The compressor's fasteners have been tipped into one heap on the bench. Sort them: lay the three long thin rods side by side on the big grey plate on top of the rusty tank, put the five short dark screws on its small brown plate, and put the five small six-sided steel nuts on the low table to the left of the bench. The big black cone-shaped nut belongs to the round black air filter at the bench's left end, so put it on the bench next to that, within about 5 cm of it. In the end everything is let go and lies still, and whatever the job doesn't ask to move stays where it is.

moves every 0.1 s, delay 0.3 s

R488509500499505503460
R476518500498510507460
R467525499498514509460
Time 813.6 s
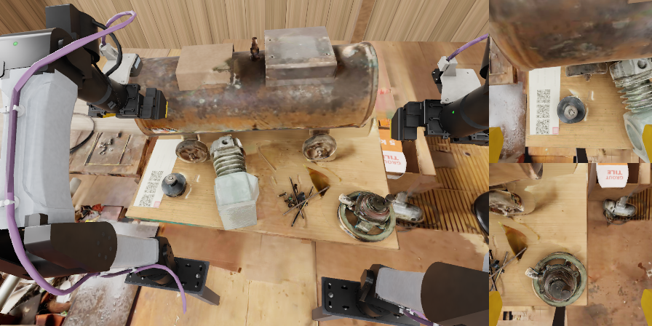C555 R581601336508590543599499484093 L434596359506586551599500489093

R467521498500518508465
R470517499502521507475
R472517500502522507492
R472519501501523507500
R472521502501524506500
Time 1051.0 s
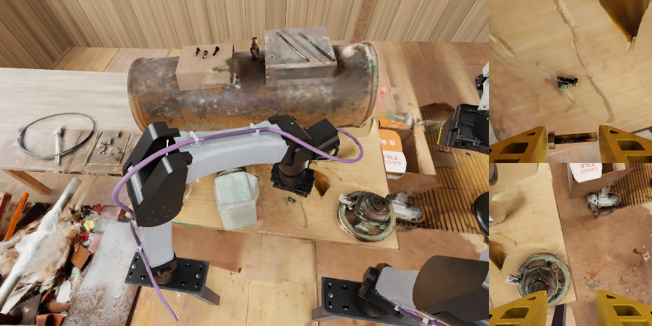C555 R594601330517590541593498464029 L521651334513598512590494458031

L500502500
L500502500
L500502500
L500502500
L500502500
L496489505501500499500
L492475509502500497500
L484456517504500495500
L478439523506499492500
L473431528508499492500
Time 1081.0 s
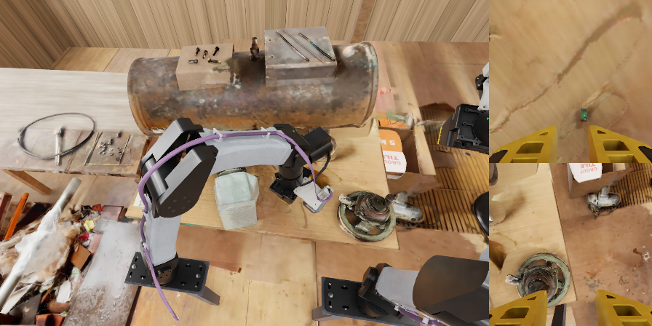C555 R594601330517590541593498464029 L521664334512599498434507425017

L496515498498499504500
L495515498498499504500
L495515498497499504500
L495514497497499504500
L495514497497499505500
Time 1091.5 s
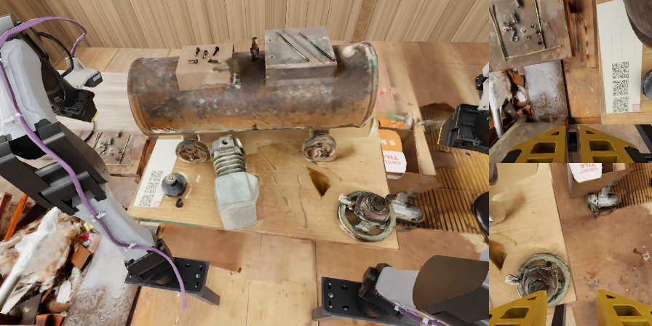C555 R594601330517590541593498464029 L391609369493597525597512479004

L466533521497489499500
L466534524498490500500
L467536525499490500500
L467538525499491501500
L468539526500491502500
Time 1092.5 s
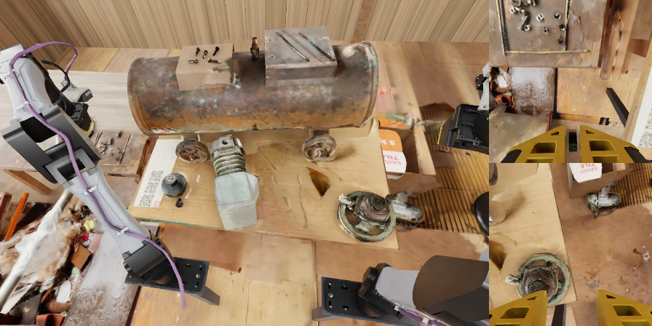C555 R594601330517590541593498464029 L370634381498599514600503498004

L475548525501493503500
L476550524501493503500
L477549522501493503500
L478550521501494503500
L479550520502494503500
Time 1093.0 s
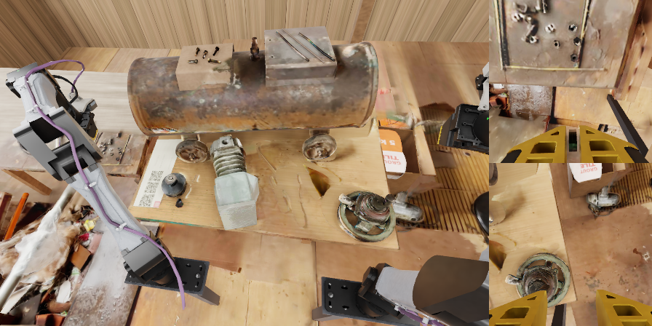C555 R594601330517590541593498464029 L364649388498599513600501503004

L480551518501494503500
L484538514501495503500
L487537511500495503500
L489534508500496503500
L490535507499496502500
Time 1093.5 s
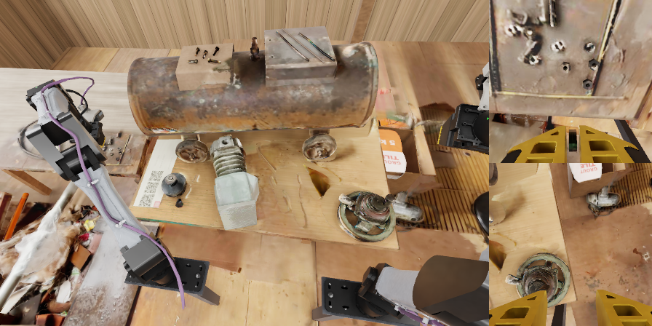C555 R594601330517590541593498464029 L360666393499599512600500506004

L492537505498496501500
L494538503497496501500
L493528503498496502500
L493522503499497502500
L494521502499497502500
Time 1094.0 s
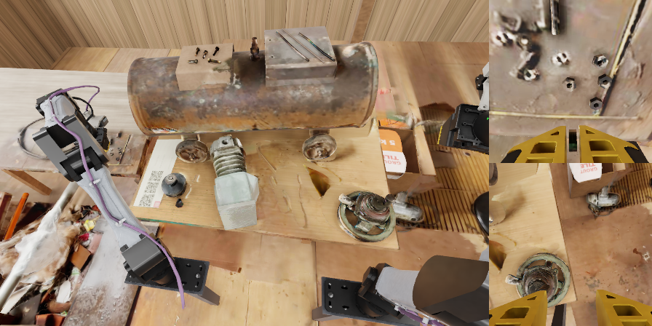C555 R594601330517590541593498464029 L359675394500599511600499508004

L495523501498497502500
L495524501498497501500
L496526500497497501500
L496526499497497501500
L496523500498497501500
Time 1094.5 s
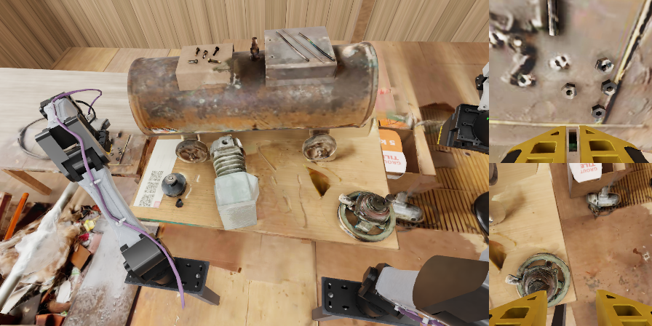C555 R594601330517590541593498464029 L358677394500599510600499508004

L495520501498497502500
L495519501498497502500
L495519500498497502500
L495518501499497502500
L495517501499497502500
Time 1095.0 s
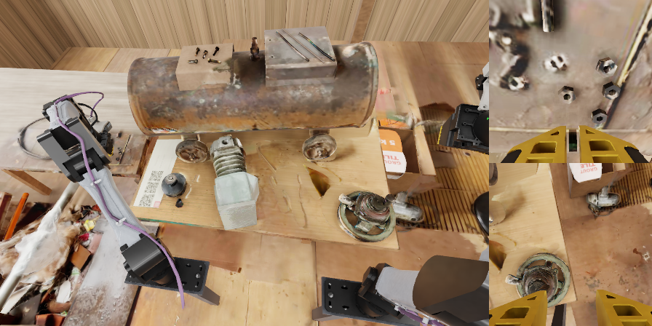C555 R594601330517590541593498464029 L359680394501600509600498508004

L495517501499497502500
L496517500498497502500
L496516499498498501500
L498512499
L498505500
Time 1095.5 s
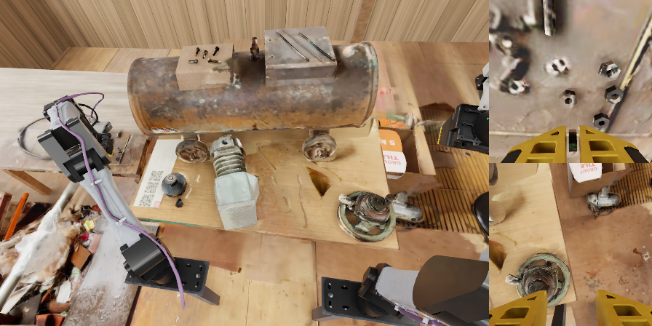C555 R594601330517590541593498464029 L359681394501600509600498509004

L498498501
L498498501
L498498502
L498498501
L498498501
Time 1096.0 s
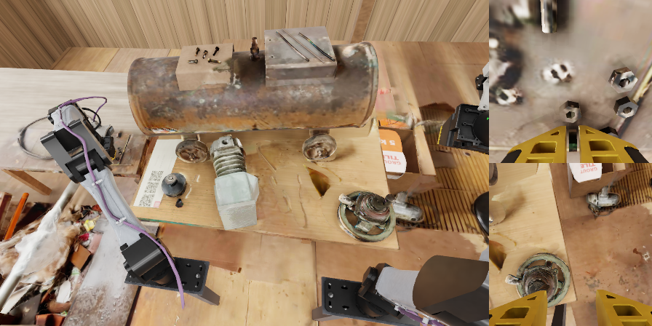C555 R594601330517590541593498464029 L358686394501600507599498511004

L499498501
L500498501
hold
hold
L503502498
L503502498
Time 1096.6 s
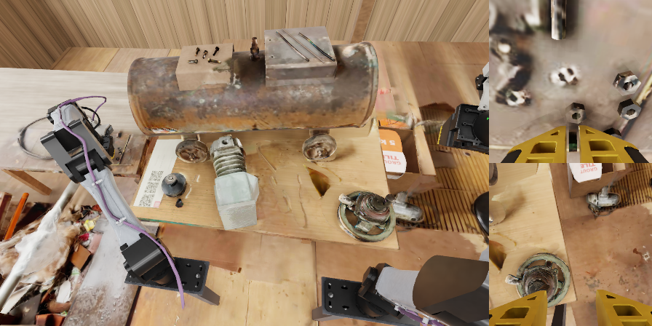C555 R594601330517590541593498464029 L357685395499600508599500511004

L502501498
L502500498
L502500498499500500514
L501499498499500500511
L501498498499500500506
L502498498
L502498498
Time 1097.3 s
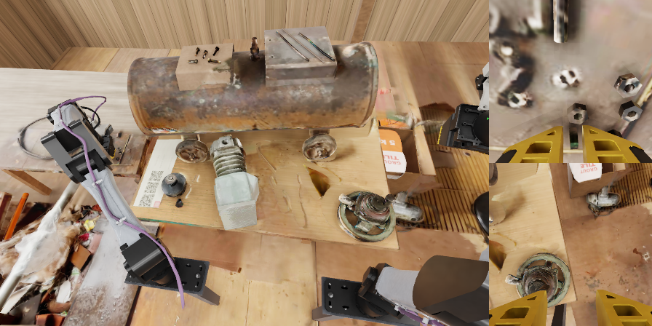C555 R594601330517590541593498464029 L357685395499600508599500511012

L502498498
L501493500501500500500
L500489501502500501500
L498479503503500502500
L496469506505500504500
L494454508508500506519
L492440511510500508519
L490420513514500510516
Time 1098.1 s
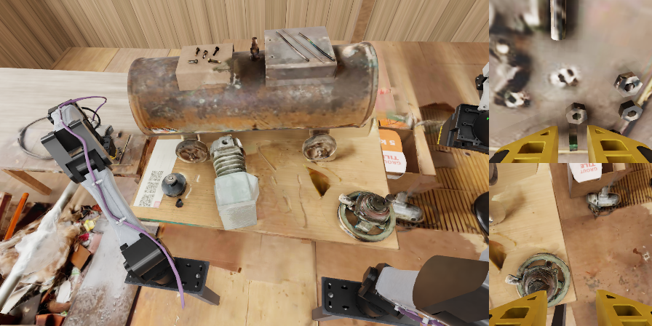C555 R594601330517590541593498464029 L358685394500600508599499511015

L491431512512500509507
L492427511513500510500
L494435508511500509500
L495437507511500508500
L496449506509500507500
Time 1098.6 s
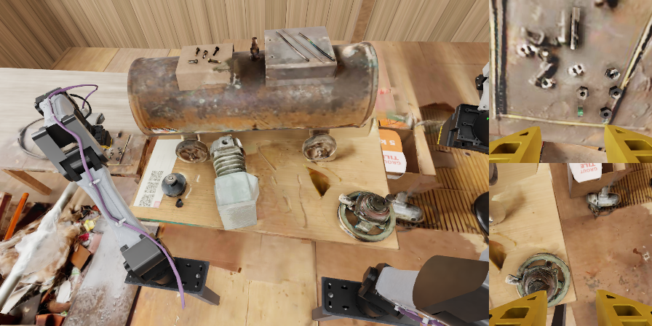C555 R594601330517590541593498464029 L355670397493598517599505511040

L497459505507500505500
L497468504506500505500
L497471504506500504500
L497472504506500504500
L497472504506500504500
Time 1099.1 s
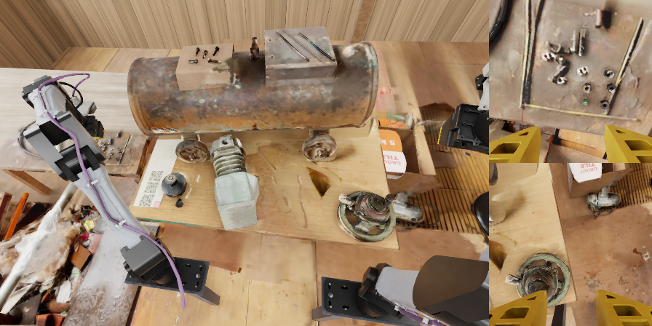C555 R594601330517590541593498464029 L355660398489597522599509512040

L497474504505500504500
L497481503504500503500
L498492502
L499500502
L499502501
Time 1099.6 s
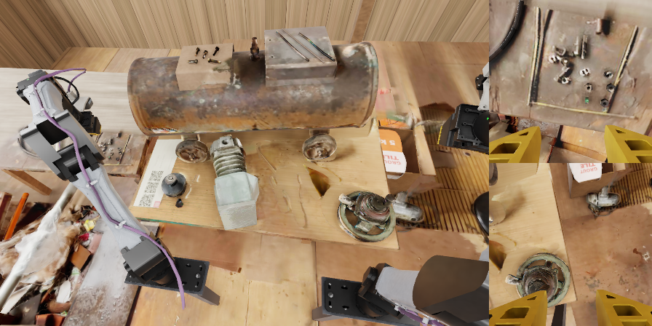C555 R594601330517590541593498464029 L354654399486596526599511512040

L500503501
L500503501
L500502500
L500502500
L500502501
L500502501
L500502500
L500504500
L500504499
L500504499
